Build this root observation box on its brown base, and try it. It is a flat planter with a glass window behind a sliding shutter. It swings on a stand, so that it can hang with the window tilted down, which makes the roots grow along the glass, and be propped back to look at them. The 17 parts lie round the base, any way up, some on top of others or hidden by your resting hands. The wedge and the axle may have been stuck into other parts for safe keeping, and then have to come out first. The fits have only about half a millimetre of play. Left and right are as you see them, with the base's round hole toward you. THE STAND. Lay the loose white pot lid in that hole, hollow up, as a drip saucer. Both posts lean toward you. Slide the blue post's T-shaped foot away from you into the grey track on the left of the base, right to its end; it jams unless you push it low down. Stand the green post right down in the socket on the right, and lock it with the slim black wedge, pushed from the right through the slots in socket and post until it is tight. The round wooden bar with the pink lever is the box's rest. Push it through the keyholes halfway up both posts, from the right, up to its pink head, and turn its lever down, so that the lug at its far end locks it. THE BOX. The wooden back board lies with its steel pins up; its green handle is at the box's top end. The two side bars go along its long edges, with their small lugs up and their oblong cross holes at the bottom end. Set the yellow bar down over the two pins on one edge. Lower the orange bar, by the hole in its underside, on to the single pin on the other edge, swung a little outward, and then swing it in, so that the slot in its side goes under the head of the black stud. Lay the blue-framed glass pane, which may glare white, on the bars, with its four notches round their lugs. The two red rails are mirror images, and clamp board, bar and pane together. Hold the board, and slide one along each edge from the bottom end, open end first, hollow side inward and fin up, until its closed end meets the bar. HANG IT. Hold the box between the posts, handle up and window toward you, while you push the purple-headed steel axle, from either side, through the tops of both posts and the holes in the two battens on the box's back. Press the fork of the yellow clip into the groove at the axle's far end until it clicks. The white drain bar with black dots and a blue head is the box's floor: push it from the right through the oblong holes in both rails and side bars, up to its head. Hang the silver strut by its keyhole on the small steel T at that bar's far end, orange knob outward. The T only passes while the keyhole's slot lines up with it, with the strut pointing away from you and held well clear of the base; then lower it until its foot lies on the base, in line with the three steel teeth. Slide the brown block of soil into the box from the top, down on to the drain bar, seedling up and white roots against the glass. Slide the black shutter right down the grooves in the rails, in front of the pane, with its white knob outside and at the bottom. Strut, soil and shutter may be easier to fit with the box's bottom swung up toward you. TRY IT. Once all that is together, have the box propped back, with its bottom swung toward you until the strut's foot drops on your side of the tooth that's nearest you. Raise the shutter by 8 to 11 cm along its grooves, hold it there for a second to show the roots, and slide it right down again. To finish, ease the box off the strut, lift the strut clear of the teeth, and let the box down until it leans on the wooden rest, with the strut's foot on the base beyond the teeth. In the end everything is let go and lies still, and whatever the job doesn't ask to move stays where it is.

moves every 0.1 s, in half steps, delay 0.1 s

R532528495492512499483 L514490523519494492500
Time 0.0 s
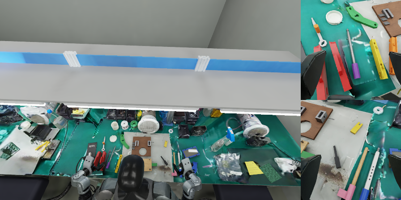C550 R554723302468558575593505535082e553721239 L417729304536557574592489463082e418727244

R563556490482526496483 L530482546539488483500
R589576486475534494491 L533484577538482481500
R593578486473536492500 L528490596527482484500
R595580484473536492500e507486493 L523518606505480492500
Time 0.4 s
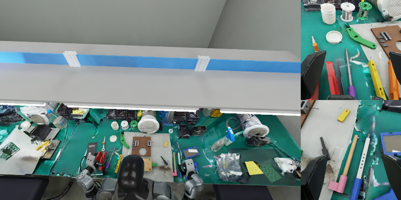C550 R564732301479565573597507521066e552720237 L422726313535537586594486468082e424734251

R595580482473536492500e510488501 L519544605488478497500
R591578482473536494500 L520570597474476504500e518508567
R589576486473536494500 L522582588468474507500
R595576484473536490500 L525592580467472509500
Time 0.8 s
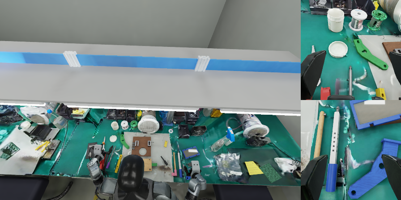C550 R580747298496577564600507498066e554719238 L424733332522541588597484483082e428738266

R597576480471536490500 L527596576467472511500
R565550484481524492500 L510598567465464515500
R533520489489512493500 L502594564465460517500
R512500495 L480578552469452517500
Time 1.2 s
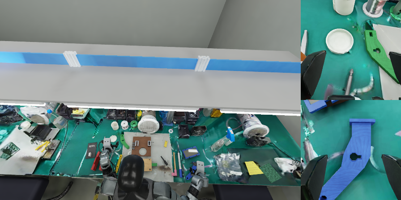C550 R592759296509585552598502479066e556720244 L428750345504560580599486506082e438739277

R508496499 L463564539472450519500
R506494501 L470532523483466514500
R506494501 L483508512495484508500
R506494501 L495492506
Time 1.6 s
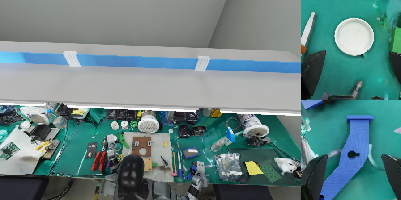C550 R593759295510585551598502479066e556720244 L424762350481572567595497531082e447738284

R506494501 L503486510
R506492501 L505488510
R506492501 L505488510
R506492501 L505488510
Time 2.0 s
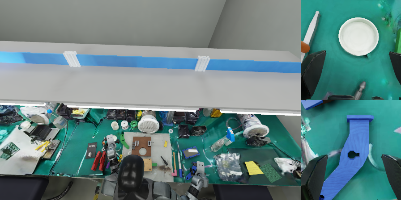C550 R593759295510585551598502479066e556720244 L423762350479572567595497532082e448738285

R504492502 L507488509
R506492501 L507488507
R506492501 L507488509
R506494501 L507486509
R506492501 L505486510
R506492501 L505486510
R506492501 L509480513
R506492501 L512474517
R506492501 L510474517
R506492501 L509480515
R506492501 L507486509
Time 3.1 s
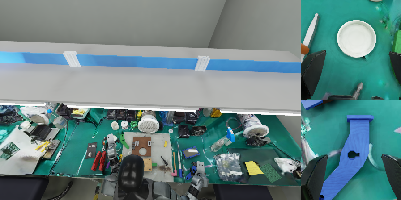C550 R593759295510585551598502479066e556720244 L424761351479572566594497533082e448737286

R506492501 L505488510
R504492502 L505488508504504504500
R504494502 L505490508504504504500
R502496502 L505492506
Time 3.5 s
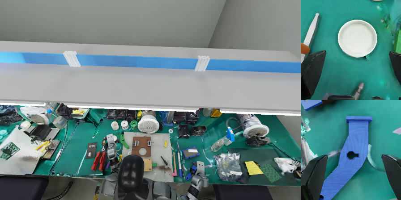C550 R593759295510585551598501479066e556720244 L424761350479572566594498533082e448737285

L505490508504504502500
L507490507504504502500
L507488509504504502500
L507488509
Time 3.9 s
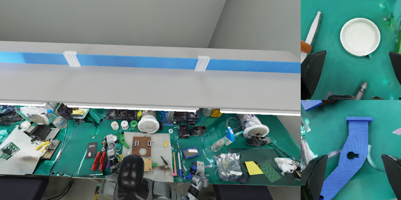C550 R593759295510585551598501479066e556720244 L423762350478572566594498533082e447738285

L509488509504504502500
L509488509506504501500
L509488509506504501500
L509486511506504501500
L509484511504504502500
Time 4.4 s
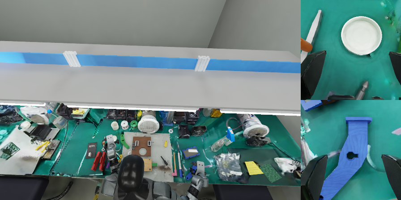C550 R593758295511585551598500479066e556720244 L423762349478572566594499533082e447738284

L509486511
L509486511
L509484513506504501500
L511484513506504501500
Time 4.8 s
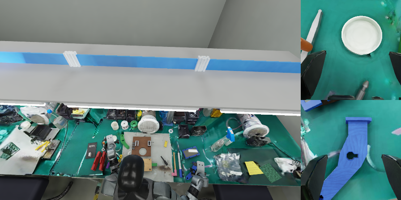C550 R593758295511585551598500479066e556720244 L423762349478572566594499533082e447738285

L509484513506504501500
L509484513506504501500
L509484511504504502500
L514478517
L518470523
L518472523506504501500
L511482515
L507488509
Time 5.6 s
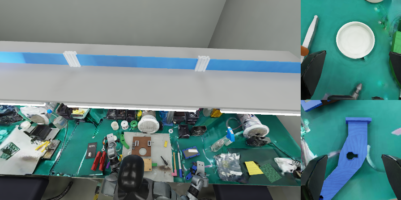C550 R593758295511585551598500479066e556720244 L424760351479572566595498532082e448737286

L507490507
L505490508
L505490506
L505490506
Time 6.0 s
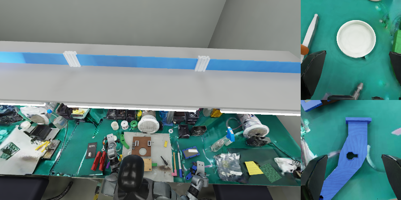C550 R593758295511585551598500479066e556720244 L424761351479572566595498532082e448737286

L505488506
L505488508
L505490508
L505490508
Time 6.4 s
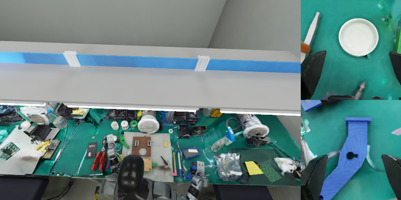C550 R593758295511585551598500479066e556720244 L423762350478572566595499533082e448738285

L505488508
L505488510
L507486509
L507486511
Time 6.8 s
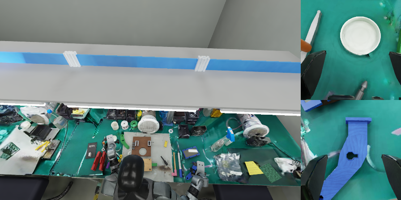C550 R593758295511585551598500479066e556720244 L423762349478572566594499533082e447738284

L507486509
L507486509
L507486509
L507486509
L507486509
L507488509
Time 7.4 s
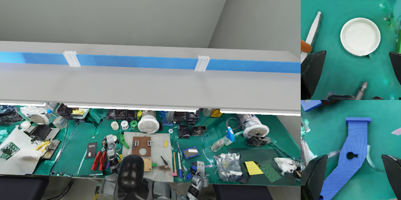C550 R593758295511585551598500479066e556720244 L423762350478572566595499533082e447738284

L507492507
L505494506
L505494506
L505494506
L505494506
L505494506
L505494506
L502496504
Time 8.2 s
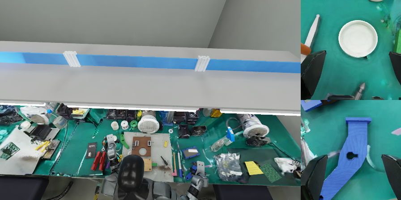C550 R593758295511585551598500479066e556720244 L424761350478571567595499532082e447738285

hold
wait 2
L499504506
L497510512
L495514514
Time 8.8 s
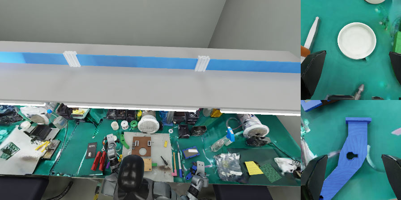C550 R593758295511585551598500479066e556720244 L424761351479570568595499531082e448738285

L493514513
L493514511
L493512509500498500500
L493510509
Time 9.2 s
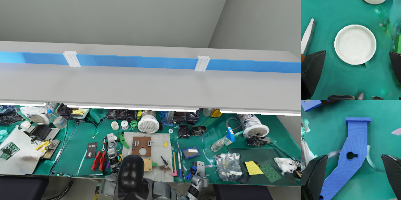C550 R593758295511585551598500479066e556720244 L424763354479570568595498531082e447737286

L493510509
L495510508
L495508506
L494506505
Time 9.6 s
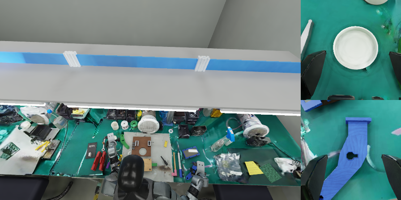C550 R593758295511585551598500479066e556720244 L423764355479570568595498531082e447737286

L494506505
L494506505
L496506504
L494504505
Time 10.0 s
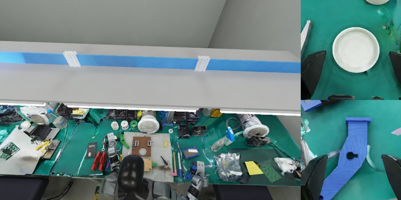C550 R593758295511585551598500479066e556720244 L423765356479570568595498531082e447737287

L494504505
L494506505
L496506504
L496506504
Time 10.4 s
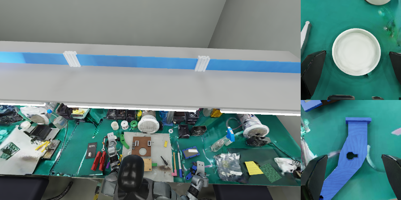C550 R593758295511585551598500479066e556720244 L422766357479570568595498531082e447736287

L494506505
L494506505
L494504505
L496502502
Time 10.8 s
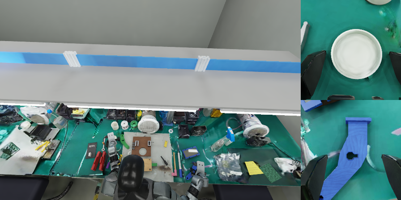C550 R593758295511585551598500479066e556720244 L422767358479570568595498531082e447736288

hold
hold
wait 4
L500500500500498500494
L500500500500498500494
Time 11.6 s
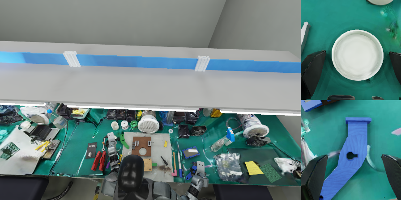C550 R593758295511585551598500479066e556720244 L422767358479570568595498531081e447736288

L500500500500500500488
L502500500500500500488
L502500500500500500488
L502500500500500500488
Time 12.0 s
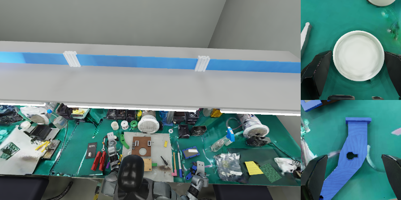C550 R593758295511585551598500479066e556720244 L421767358478570568595498532065e447736288

L502500500500500500488
L502500500500500500488
L502500500500500500494
L500500500500500500494
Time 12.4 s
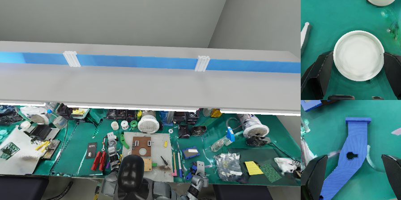C550 R593758295511585551598500479066e556720244 L422767358478570568595498532060e447736288

L500500498500500500494
L500500500500500500504
hold
hold
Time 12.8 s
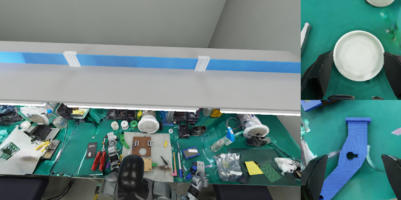C550 R593758295511585551598500479066e556720244 L422767358478570568595498532060e447736288

hold
L500482498
L500462498
L500444498
L498442498
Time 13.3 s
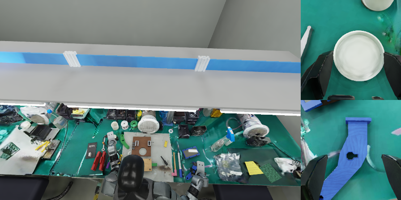C550 R593758295511585551598500479066e556720244 L422764358479570568595498532060e447735289

L505458488498524502500
L512474477498548500500
L536490453500564498500
L567500436499570492500
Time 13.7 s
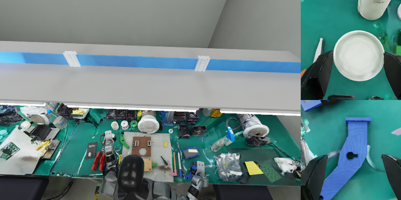C550 R593758295511585551598500479066e556720244 L421756355487570571598500518060e439734288

L590502424501568492500
L602500421503566492500
L616500426505562492500
L619498433507558493500
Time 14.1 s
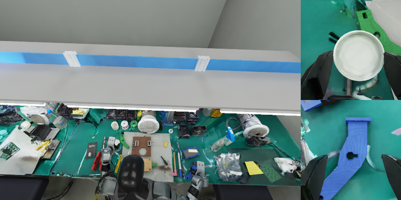C550 R593758295511585551598500479066e556720244 L435757342519570569597495478060e431737275

L624500447506554495500
L626504451504550498500
L627508461502548498500
L627512465502546500500
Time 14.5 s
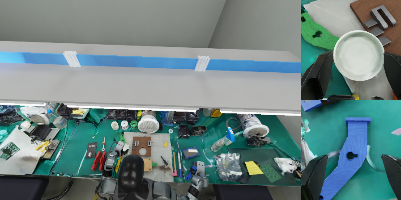C550 R593758295511585551598500479066e556720244 L457756333543566562585494447060e431739270

L628512475500546502500
L629512481500546504500
L617520488495550510500
L606524493493554515500
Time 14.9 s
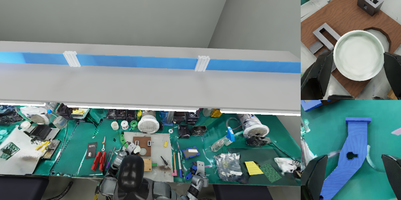C550 R593758295511585551598500479066e556720244 L478756330558565550568496427060e435739274

L562522495493536511500
L523522490492514505500
L501514492494502501500
L498506496
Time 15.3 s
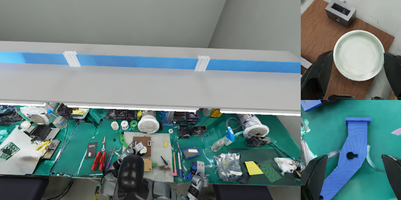C550 R593758295511585551598500479066e556720244 L492759330563570535549499413060e438737284

L498504498
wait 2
L496502500
L496502500
hold
L496502500
L496502500
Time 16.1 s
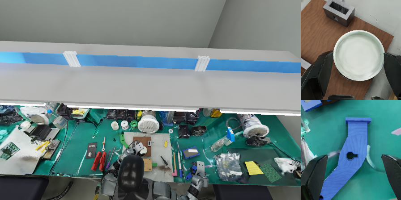C550 R593758295511585551598500479066e556720244 L492759329563570534549498413060e438737284

hold
hold
L498504500
L498506500
L498508500
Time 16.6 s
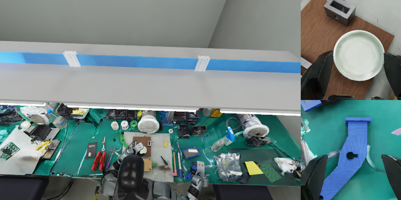C550 R593758295511585551598500479066e556720244 L491759329563570534549498413060e438737284

L498508500
L498510500
L498508500
L498508502498498502500
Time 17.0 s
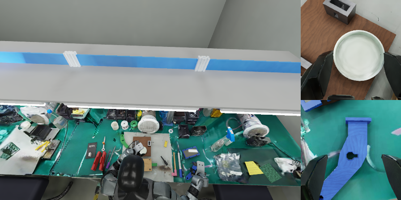C550 R593758295511585551598500479066e556720244 L491761329563570534549497413060e438737283

L498508502
L498508500
L500506502
L500508502
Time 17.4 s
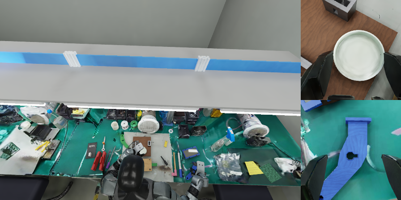C550 R593758295511585551598500479066e556720244 L491762329563571533550496413060e438737283

L498508500
L498504500
hold
hold
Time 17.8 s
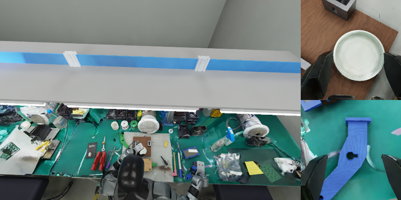C550 R593758295511585551598500479066e556720244 L491763329563570533549496413060e438737282

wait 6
L500500502
L498500502502500502500
hold
hold
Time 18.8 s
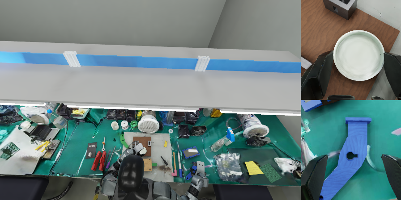C550 R593758295511585551598500479066e556720244 L491763329562571533550497413060e438737282

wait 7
L500502502
L500506502
L500510502
L498512500
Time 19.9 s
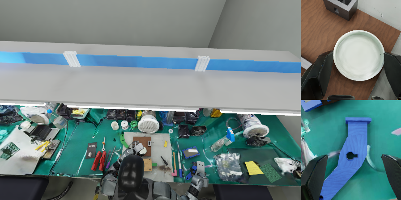C550 R593758295511585551598500479066e556720244 L491763330562570534549498413060e438737282

L498512498
L500508498
L498506500
L498504498
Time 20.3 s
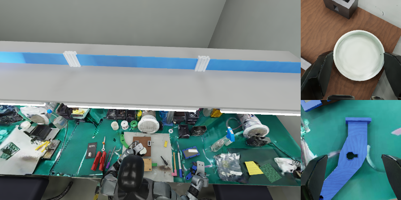C550 R593758295511585551598500479066e556720244 L491764330562570534549498413060e438737282

hold
hold
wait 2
L500502500500500500516
L500500500500500500516
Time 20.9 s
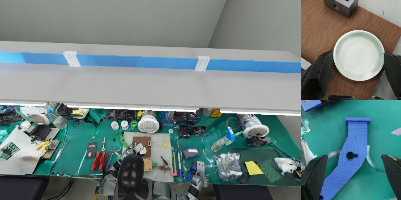C550 R593758295511585551598500479066e556720244 L491765330562570534550498413063e438738282

L500500500500500500510
hold
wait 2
R502506504
R503512508
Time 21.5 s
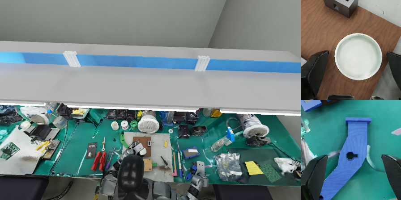C550 R593758295511585551598500479066e556720244 L491765330562570534550498413075e438738282

R503518510
R503518510
R503518508
R503518506
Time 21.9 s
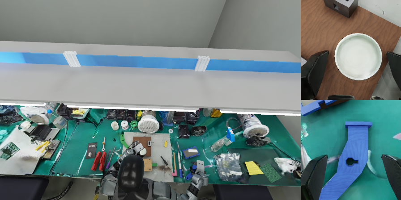C550 R594760297511585552598501479066e556721246 L491765330562570534550498413075e438738282

R500516504
R500516504
R500514504
R500514504
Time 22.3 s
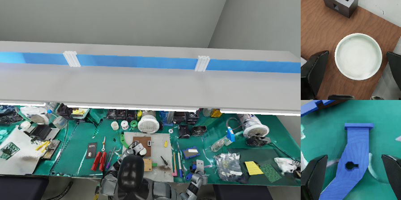C550 R594762298511585552598500479066e556721247 L491765330562570534550498413075e438738282

R500512504
R500512504
R498510502
R498510502
